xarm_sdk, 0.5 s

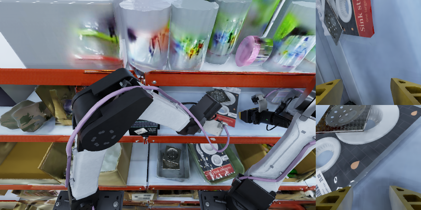R 381 -414 332, 71 43 -56, 41 -90 -16, 39. L 311 -171 387, 68 -39 -62, -53 32 -79, 52. Camera -96 22 874, 70 -2 -72, 0 -100 2
right.set_servo_cartesian([381.1, -414.2, 332.0, -163.7, -54.4, 11.1])
right.set_gripper_position(348)
left.set_servo_cartesian([311.2, -170.7, 386.8, -128.0, 0.6, -120.4])
left.set_gripper_position(466)

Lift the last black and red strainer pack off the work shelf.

right.set_servo_cartesian([392.5, -389.6, 364.2, -176.0, -50.8, 0.5])
right.set_gripper_position(106)
left.set_servo_cartesian([311.1, -170.6, 386.7, -128.0, 0.6, -120.4])
left.set_gripper_position(473)
